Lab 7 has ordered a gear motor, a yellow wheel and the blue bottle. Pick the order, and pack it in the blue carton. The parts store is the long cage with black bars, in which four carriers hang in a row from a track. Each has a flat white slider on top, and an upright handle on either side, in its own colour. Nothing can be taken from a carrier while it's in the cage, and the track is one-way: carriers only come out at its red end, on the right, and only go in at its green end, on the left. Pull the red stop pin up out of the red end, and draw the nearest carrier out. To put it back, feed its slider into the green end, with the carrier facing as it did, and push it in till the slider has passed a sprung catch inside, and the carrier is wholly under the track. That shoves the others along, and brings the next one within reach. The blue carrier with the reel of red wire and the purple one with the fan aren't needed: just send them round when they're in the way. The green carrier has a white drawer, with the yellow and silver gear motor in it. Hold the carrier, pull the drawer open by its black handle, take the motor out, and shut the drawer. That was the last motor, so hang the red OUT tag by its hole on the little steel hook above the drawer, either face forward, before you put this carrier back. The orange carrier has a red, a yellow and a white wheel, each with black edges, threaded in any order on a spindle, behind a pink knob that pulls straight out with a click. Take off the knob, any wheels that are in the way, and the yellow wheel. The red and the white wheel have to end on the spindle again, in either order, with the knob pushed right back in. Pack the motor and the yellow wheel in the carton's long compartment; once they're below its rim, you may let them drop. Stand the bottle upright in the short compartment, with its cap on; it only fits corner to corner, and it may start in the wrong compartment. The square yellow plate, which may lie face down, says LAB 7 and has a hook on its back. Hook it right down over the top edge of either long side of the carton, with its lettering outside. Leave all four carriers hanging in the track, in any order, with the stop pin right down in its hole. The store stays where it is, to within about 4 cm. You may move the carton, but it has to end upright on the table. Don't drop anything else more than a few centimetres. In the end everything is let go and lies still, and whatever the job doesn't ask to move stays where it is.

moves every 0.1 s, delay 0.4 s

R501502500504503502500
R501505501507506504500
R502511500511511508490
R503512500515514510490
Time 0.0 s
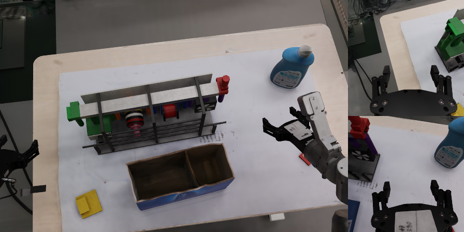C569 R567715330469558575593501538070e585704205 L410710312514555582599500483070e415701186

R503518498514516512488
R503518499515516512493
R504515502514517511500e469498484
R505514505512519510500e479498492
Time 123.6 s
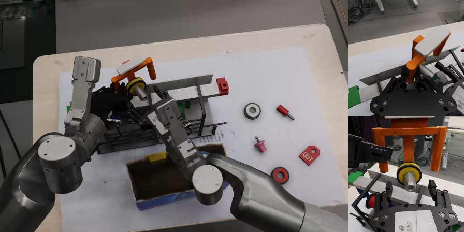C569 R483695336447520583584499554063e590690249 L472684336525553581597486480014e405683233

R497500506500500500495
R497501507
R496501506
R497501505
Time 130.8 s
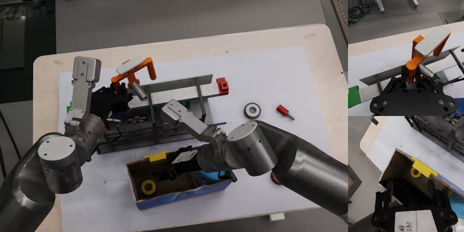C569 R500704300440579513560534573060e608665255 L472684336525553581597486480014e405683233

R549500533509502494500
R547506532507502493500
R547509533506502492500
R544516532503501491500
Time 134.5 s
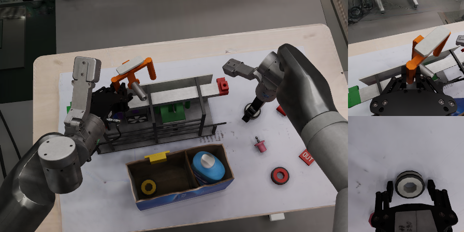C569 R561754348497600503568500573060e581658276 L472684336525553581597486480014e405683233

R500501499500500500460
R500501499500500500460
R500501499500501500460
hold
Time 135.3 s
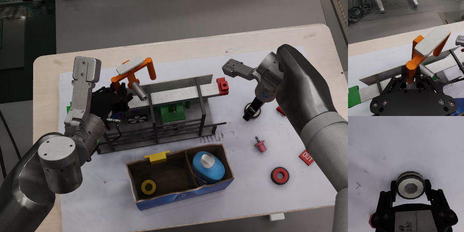C569 R561754348498600503568499573048e582658276 L472684336525553581597486480014e405683233

R500489500
R500477500
R495456501507496506490
R491444499512493511490
R491439497515493514490
R489439497517492515490
R484442494518493515490
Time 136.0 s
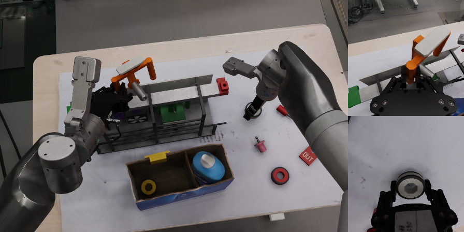C569 R559747347494600505567500574048e589655273 L472684336525553581597486480014e405683233

R480445493518495515490
R470453489517497516490
R465458488517500516490
R457468484517502516490
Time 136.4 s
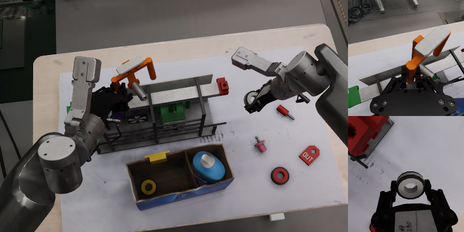C569 R554722346472592526559496580048e609649260 L472684336525553581597486480014e405683233

R452474482516505516490e510516475
R448483479514506516490e504521483
R445487479513507516490
R444492479512508515490
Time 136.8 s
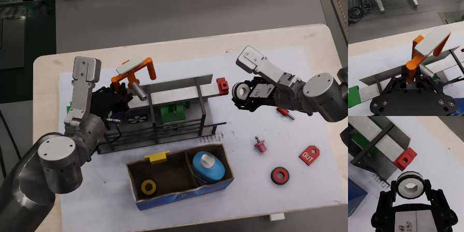C569 R539704342451573548561490578048e618651248 L472684336525553581597486480014e405683233

R441492478512507516490
R441494478511507516490
R441496478511507515490
R443497484510506514490e459553509
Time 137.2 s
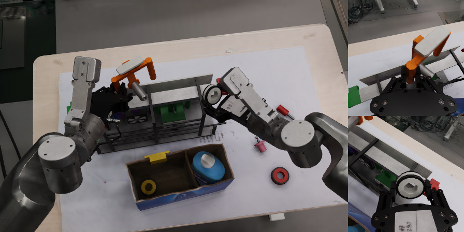C569 R519696335444548568573490567048e618660243 L472684336525553581597486480014e405683233

R446499490507505513490e453551507
R466503503503504508490
R481504510
R494502510
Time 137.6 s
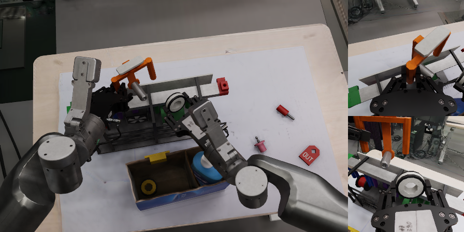C569 R496692328445522581582495557048e608674246 L472684336525553581597486480014e405683233

R497499503
hold
hold
hold
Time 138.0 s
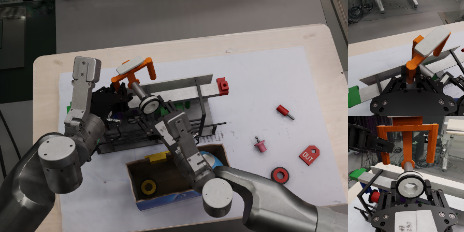C569 R487694329447517583584500554048e598685248 L472684336525553581597486480014e405683233

R498499501
R498499502499499499490
R496501505
R495500509
R495500511
R495500512
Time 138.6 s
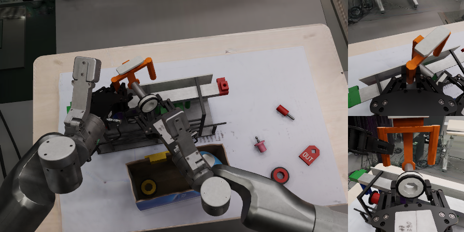C569 R487694329446518583584500555048e597685249 L472684336525553581597486480014e405683233

R494502512
R494502512
R494502510
R497501506
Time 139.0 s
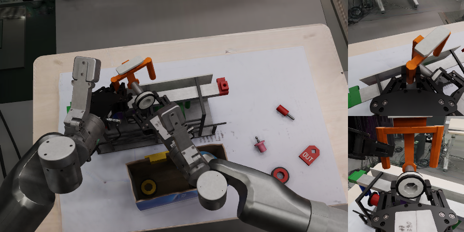C569 R484695333446518582584499555048e594685251 L472684336524553581597486480014e405683233

R497500505
R497501506
R496501507
R496501507
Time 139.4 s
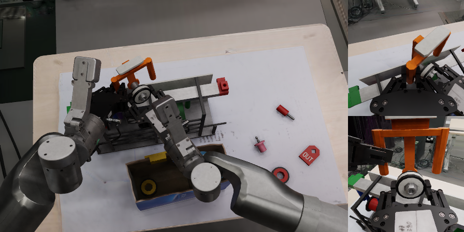C569 R482695336446518582584500555048e592686253 L472684336524553581597486480014e405683233

R497501507
R498500504
hold
hold
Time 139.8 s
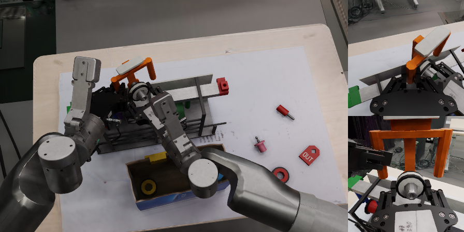C569 R481696339446518582584500555048e590686254 L472684336525553581597486480014e405683233

hold
hold
hold
hold
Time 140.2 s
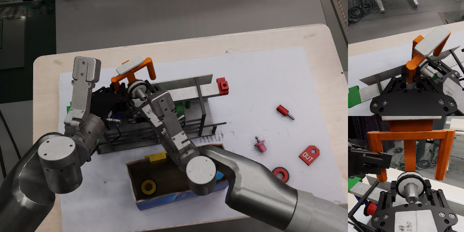C569 R480696340446518582584499555048e589686254 L472684336525553581597486480014e405683233

R500500500500500500514
R500500500500500500513
R500500500500500500511
hold
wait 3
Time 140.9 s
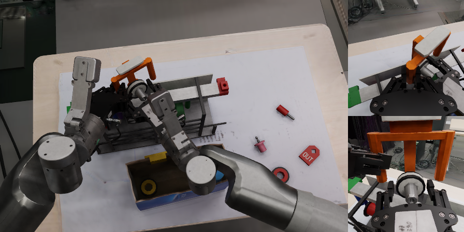C569 R480696340446518582584499555059e589686254 L472684336525553581597486480014e405683233

R504499493
R509497485
R517497475499500499500
R524496469498499498500
R537497476492496492500
R549498485487494486500
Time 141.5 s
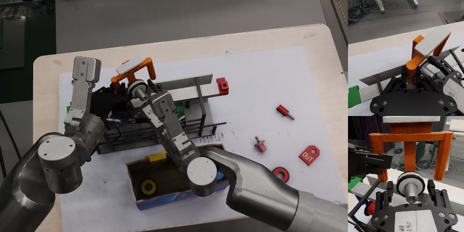C569 R482695337446517583584499555059e592685253 L472684336525553581597486480014e405683233

R556492494488493484500e541462484
R555492496488492483500e534462485
R556497496487493483500
R555500496488494483500
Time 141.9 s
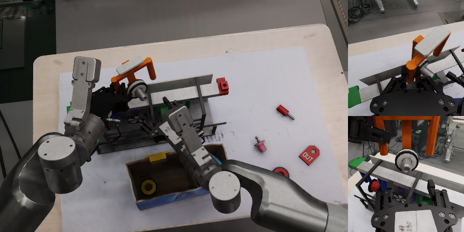C569 R496696327445534576580497560059e605677247 L472684336525553581597486480014e405683233

R555508493488494483500
R555514491487493484500
R553522488487494484500
R550528486488495484500
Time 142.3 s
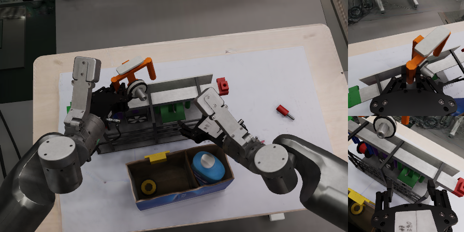C569 R517698323448562558570491571059e618662243 L472684336525553581597486480014e405683233

R545533482488494486500
R544536482488494487500
R542538481489495487500
R540539480489496488500
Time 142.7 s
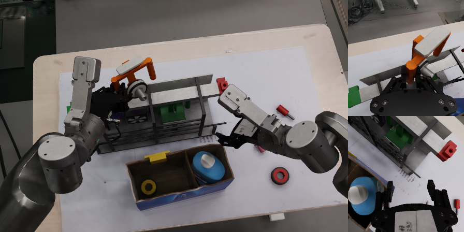C569 R538707318460583540559489580059e623653239 L472684336525553581597486480014e405683233

R539540478489495488500
R538541479489495488500
R537541479489495488500
R537541479489495489500
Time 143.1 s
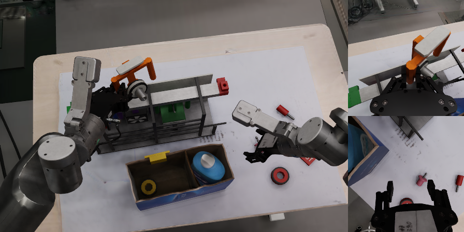C569 R555722311475594523550492587059e624649238 L472684336525553581597486480014e405683233

R529532482491496491500
R522524487494497493500
R509512494497498497500
R503504498
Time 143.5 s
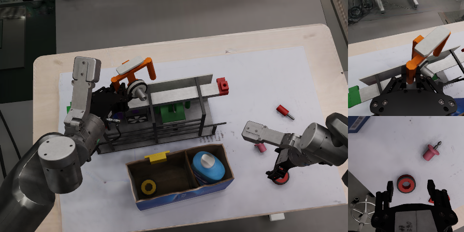C569 R571739302491599507541497591059e624649239 L472684336525553581597486480014e405683233

hold
hold
hold
hold
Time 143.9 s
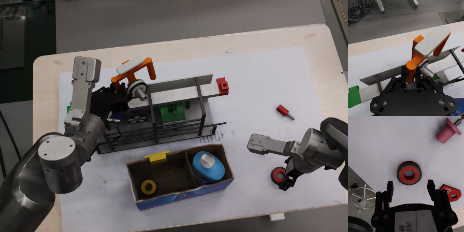C569 R576745299497600501539500592059e623650240 L472684336525553581597486480014e405683233

R500508500
R499514500
R499515498
R499512498
R500510498
R500509498
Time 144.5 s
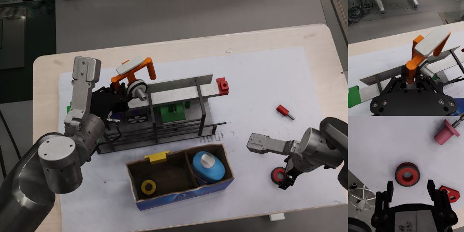C569 R576748300497600502539499592059e623651241 L472684336525553581597486480014e405683233

R500506499
R500506499
R500507499
R500508498
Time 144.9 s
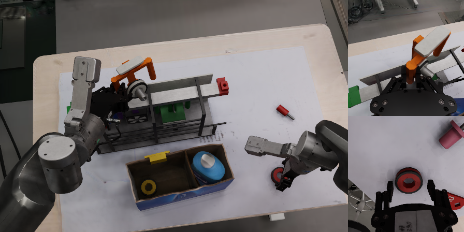C569 R576752300497600502539500592059e622653242 L472684336525553581597486480014e405683233

R499505499
R500502499
hold
R500501499500500500460
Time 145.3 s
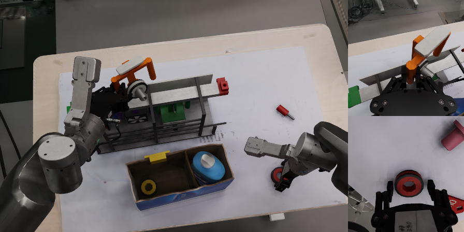C569 R576754300497600502539500592059e621653242 L472684336525553581597486480014e405683233

R500501499500500500460
R500501499500500500460
R500501499500500500460
R500501499500500500460
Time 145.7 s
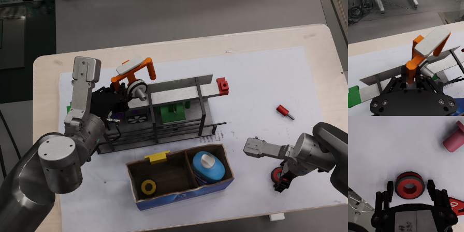C569 R576754300497600502539500592048e621654242 L472684336525553581597486480014e405683233

hold
hold
hold
hold
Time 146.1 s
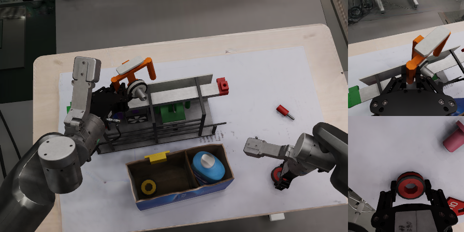C569 R576754300497600502539500592048e621653242 L472684336525553581597486480014e405683233

R500488499
R499476500
R486463512505503505490
R473457522509505509490
R467455526511505510490
R464457527511505511490
R464458526511505511490
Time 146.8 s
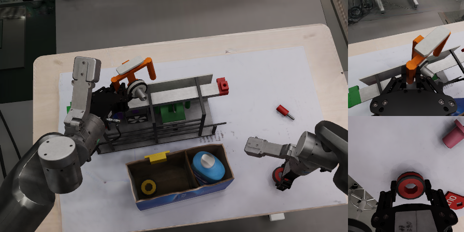C569 R574747300494600503540500592048e622652241 L472684336525553581597486480014e405683233

R464459525511505511490
R462459525511505512490
R462459525511505512490
R460461523511505512490
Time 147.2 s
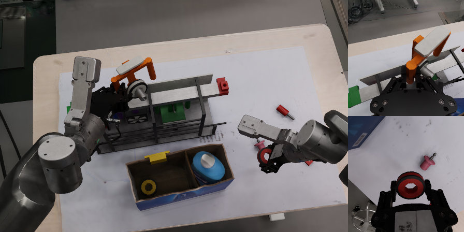C569 R559729310479596518548494587048e623651240 L472684336525553581597486480014e405683233

R458462521512506513490
R455464518513506515490
R453467516514506516490
R451473511515507517490
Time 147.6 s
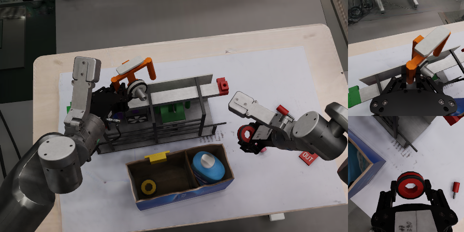C569 R543713320465587535557490582048e622653241 L472684336525553581597486480014e405683233

R449477506515507517490
R450486498514507517490
R450491495514507518490
R451498491513506518490
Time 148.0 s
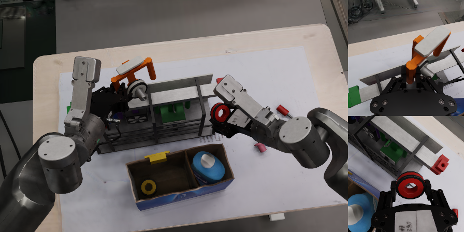C569 R524698328452567557568488572048e618661243 L472684336525553581597486480014e405683233

R450501488513506518490
R453503493512506516490
R454506498509505514490
R470507507504503507490e468528502
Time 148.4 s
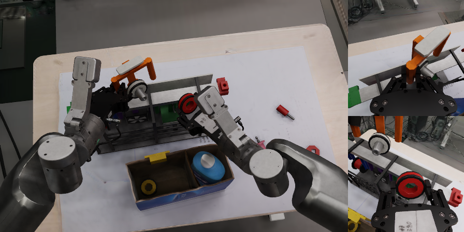C569 R505692328446538575579492561048e610674243 L472684336525553581597486480014e405683233

R482507511e479515503
R496502510
R500498504
R501498502
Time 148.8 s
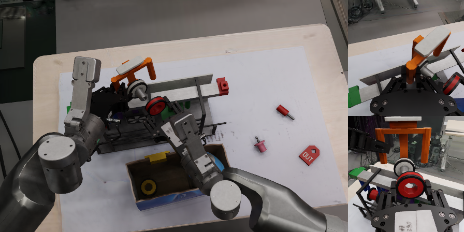C569 R488693327446517582584499555048e599687243 L472684336525553581597486480014e405683233

R501498501
R501498501
R501498501
R501498501
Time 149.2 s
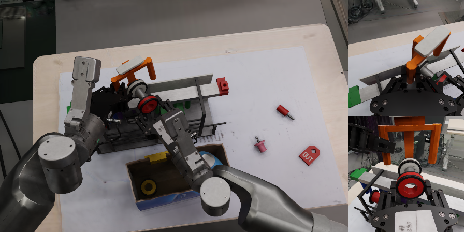C569 R487694329447517583584500554048e595690244 L472684336525553581597486480014e405683233

R501498501
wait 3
R499500502
R498500503499499500490
R497501505
R496501508
R494502509
R494502509
R495502506
